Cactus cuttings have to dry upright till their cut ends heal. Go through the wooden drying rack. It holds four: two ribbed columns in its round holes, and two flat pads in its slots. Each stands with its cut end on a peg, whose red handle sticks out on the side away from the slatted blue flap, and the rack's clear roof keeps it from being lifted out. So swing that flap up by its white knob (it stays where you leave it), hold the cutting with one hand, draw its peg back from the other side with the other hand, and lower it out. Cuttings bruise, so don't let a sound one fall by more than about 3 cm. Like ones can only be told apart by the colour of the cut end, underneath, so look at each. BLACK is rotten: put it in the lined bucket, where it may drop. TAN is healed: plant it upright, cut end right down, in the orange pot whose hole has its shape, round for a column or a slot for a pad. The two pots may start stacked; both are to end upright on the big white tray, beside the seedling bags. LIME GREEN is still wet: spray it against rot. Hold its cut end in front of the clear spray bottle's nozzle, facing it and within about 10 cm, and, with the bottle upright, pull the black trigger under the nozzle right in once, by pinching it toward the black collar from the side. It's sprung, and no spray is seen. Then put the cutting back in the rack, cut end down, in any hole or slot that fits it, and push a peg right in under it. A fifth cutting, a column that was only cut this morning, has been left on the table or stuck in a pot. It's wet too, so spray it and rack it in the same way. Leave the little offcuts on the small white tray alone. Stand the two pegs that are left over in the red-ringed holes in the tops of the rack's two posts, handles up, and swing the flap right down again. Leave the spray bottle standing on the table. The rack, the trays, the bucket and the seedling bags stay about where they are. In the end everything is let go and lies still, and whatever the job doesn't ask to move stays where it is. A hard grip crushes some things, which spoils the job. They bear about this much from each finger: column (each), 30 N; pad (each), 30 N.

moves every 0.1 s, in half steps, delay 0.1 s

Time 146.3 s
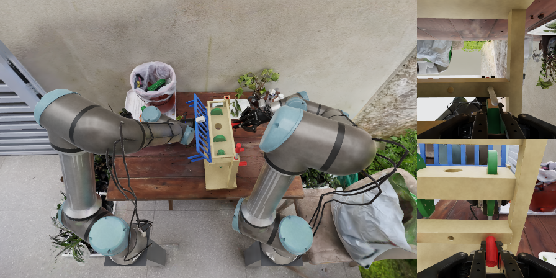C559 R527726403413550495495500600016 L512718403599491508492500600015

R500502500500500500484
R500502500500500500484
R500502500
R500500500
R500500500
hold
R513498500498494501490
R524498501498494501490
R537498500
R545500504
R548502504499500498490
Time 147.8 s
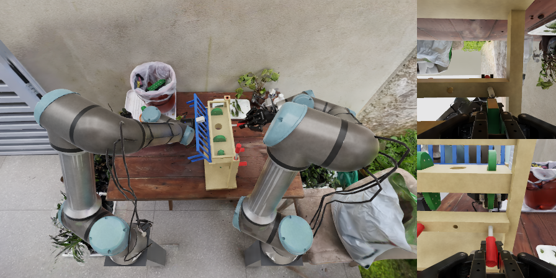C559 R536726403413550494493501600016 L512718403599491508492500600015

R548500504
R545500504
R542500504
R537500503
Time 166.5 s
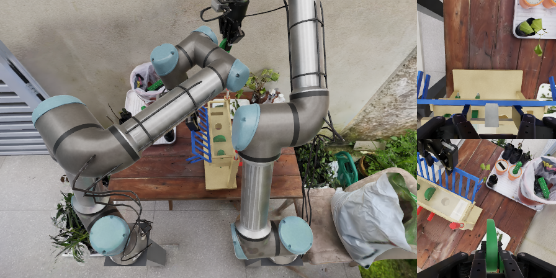C559 R515646436484598491452500588015 L486685376528596501495501600064

R500504503 L434634496506500417500
L462642495506500414500
L486646496506500414500
L517644499506500414500
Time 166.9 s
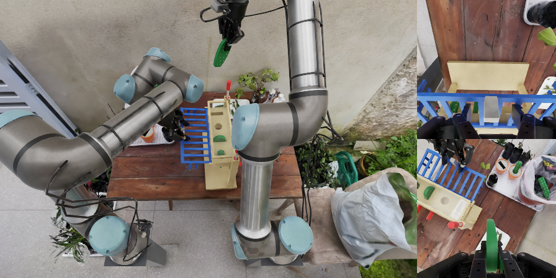C559 R514646436485598491451500587015 L478701376559581502495501600064

L541638499506500414500
L565624500506500420500
L582608499505500422500
L587582498503502432500
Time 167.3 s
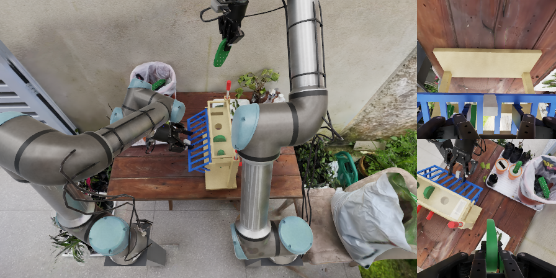C559 R515647436485598491451500587015 L482718377584555505494500600064

L584562497504502439500
L578542497502502449500
L570530496501502457500
L550518497500502472500
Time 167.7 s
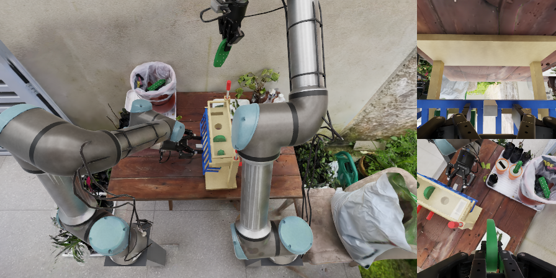C559 R515647436485598491451500587015 L493726377595531505494500600064

L533512499500502482500
L517506499499502490500
L509504498
L504504499
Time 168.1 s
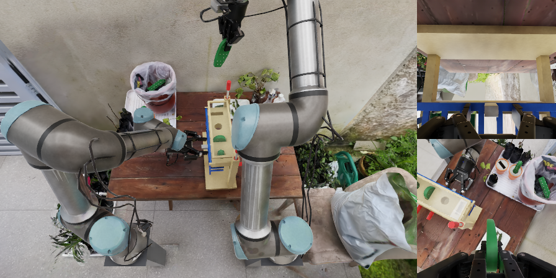C559 R515647436485598491451500587015 L497727377598521505495500600064

L503504497
L502504499
hold
hold
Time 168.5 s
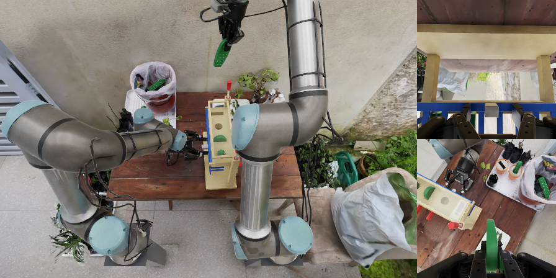C559 R514647436485598491451500587015 L498728377598521505495500600064

hold
R472508492502494496500 L479500497
R446518482505488493500 L456498495
R401534466509478489500 L425492464
R362548451514468486500 L401488432
R335558440517462483500 L407484382
R317564434519458482500 L420484342
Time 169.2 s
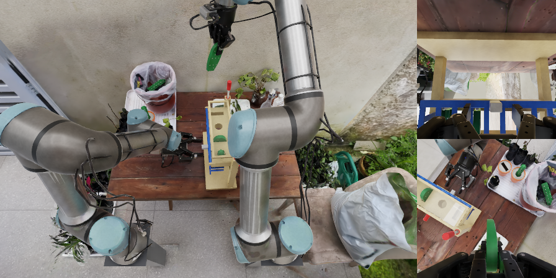C559 R504650433489599493444499583015 L490727373598521504495500600064

R309568431520458480500 L441488343
R305568429520456480500 L460490359
R302568429522456479500 L475496401
R301568427523456481500 L484498438
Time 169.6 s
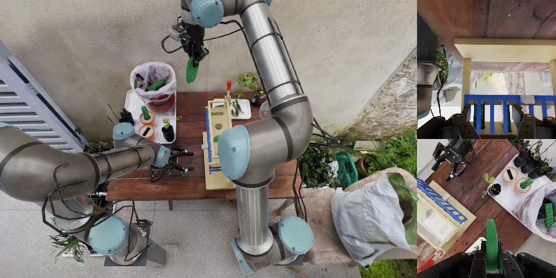C559 R482658425497600500431498572015 L483725356598521504495500600064

R302572429523456481500 L493500467
R300576430520456480500 L496500483
R307594435519460482500 L499500493
R312606441517464483500
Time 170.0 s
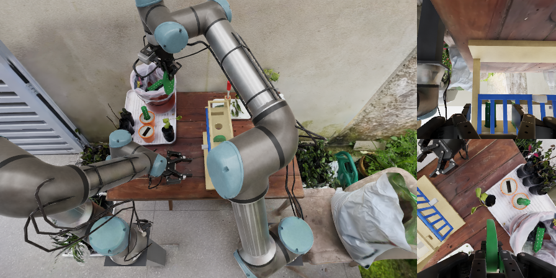C559 R455666416505599511417498556015 L481725350598521504495500600064

R327630452513470487500
R340650462509476489500
R362672475506484492500
R378688485503490495500
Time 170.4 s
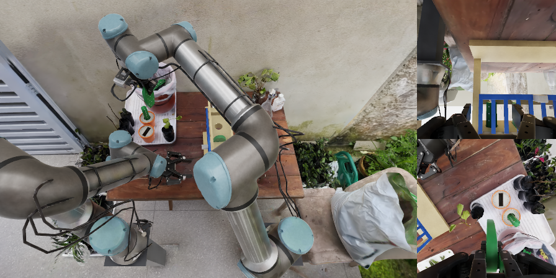C559 R437679411508598517411500546015 L481725350598521504495501600064

R406702490503496497500
R428714495
R455688496
R475662498
